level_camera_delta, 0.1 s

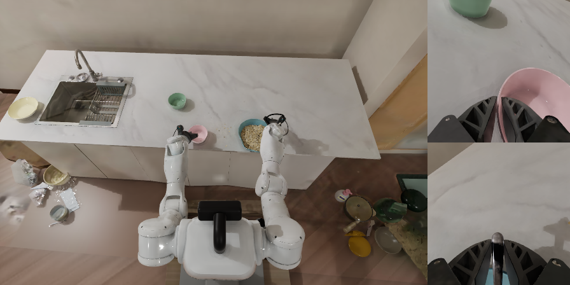R 349 1179 854, 24 61 75, 75 38 -55, 11. L -165 1203 786, 13 66 74, 96 -26 6, 5. Camera 1239, -1 86 52, 100 1 0

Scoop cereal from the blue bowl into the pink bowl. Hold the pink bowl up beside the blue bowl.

R500493500500500500489 L504478500500502500495
